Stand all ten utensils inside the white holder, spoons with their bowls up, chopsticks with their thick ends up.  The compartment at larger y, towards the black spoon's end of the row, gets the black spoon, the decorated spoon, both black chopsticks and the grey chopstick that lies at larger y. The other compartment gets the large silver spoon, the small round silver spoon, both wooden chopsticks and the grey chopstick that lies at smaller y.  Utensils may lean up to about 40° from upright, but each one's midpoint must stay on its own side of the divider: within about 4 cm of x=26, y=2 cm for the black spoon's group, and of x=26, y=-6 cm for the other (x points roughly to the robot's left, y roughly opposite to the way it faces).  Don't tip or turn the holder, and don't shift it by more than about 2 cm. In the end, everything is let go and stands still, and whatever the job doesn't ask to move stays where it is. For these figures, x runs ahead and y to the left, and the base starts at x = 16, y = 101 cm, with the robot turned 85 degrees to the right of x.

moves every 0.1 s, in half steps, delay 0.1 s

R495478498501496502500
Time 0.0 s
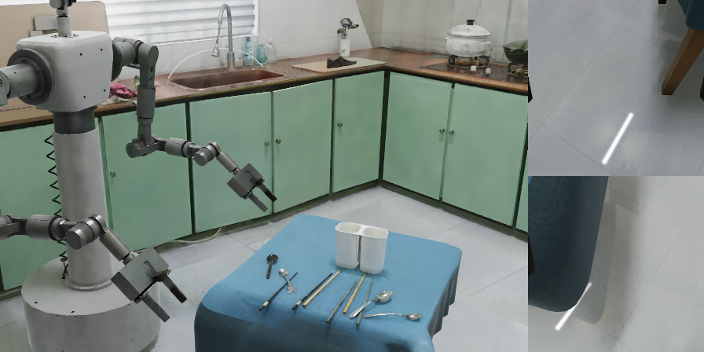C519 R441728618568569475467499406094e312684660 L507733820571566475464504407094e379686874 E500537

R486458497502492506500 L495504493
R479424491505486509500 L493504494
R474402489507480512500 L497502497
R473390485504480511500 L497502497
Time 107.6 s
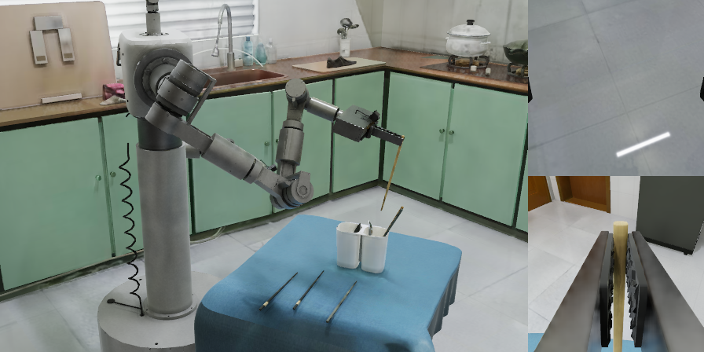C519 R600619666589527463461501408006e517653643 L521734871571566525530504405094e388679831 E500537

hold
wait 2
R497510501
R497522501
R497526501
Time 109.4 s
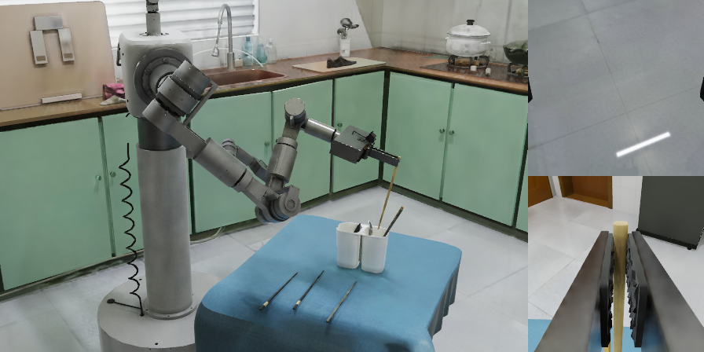C519 R598637668589528463462501408006e506662640 L521734871571566525530504405094e388679831 E500537

R496526501
R496526501
R497526501
R497526501
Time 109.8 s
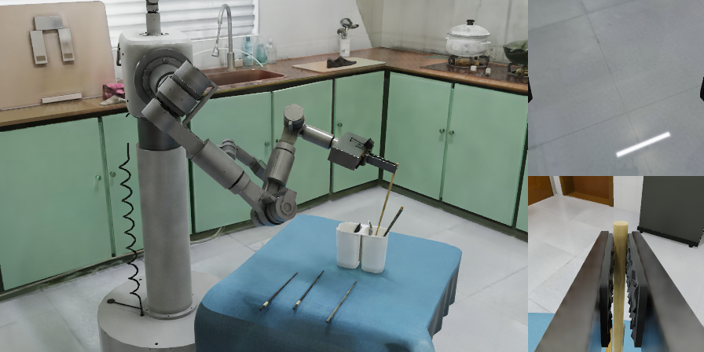C519 R597642669589528464462501408006e503664638 L521734871571566525530504405094e388679831 E500537

R496526501
R496526501
R496524501
R497524501
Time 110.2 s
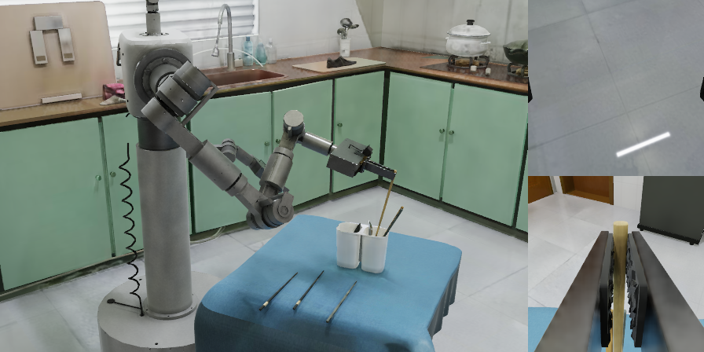C519 R597648669589528464462501408006e501666637 L521734871571566525530504405094e388679831 E500537

R497526501
R496526501
R496526501
R497526501
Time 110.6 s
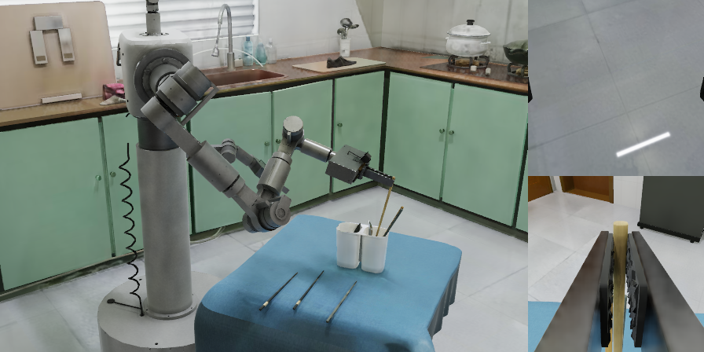C519 R596653670589528464462502408006e498667636 L521734871571566525530504405094e388679831 E500537

R496526501
R495524503
R497524503
R497526501
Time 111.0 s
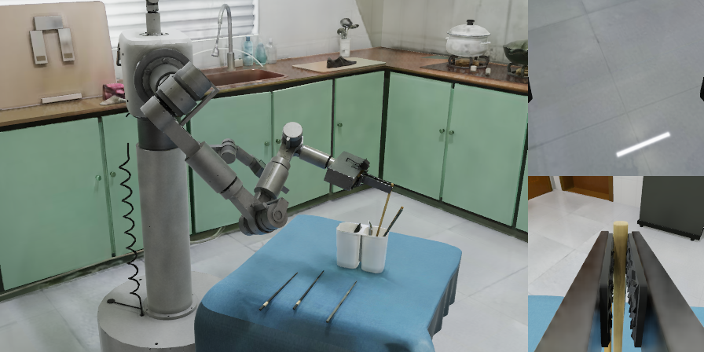C519 R595658670589528464462501408006e496669635 L521734871571566525530504405094e388679831 E500537

R496526501
R496526501
R496526501
R497524501
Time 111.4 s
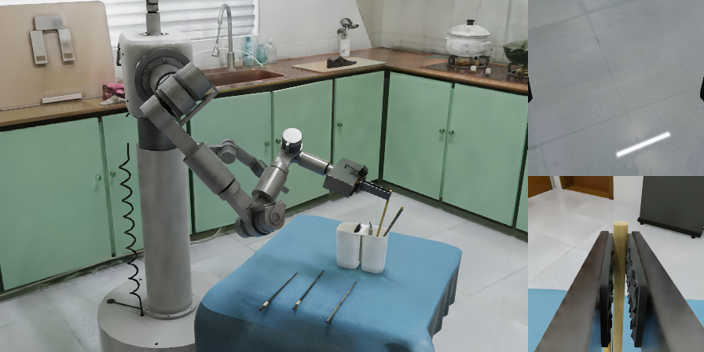C519 R595664670589528464462502408006e493670634 L521734871571566525530504405094e388679831 E500537

R497524501
R497514501500500500516
R498504499500500500516
R500500500500500500509
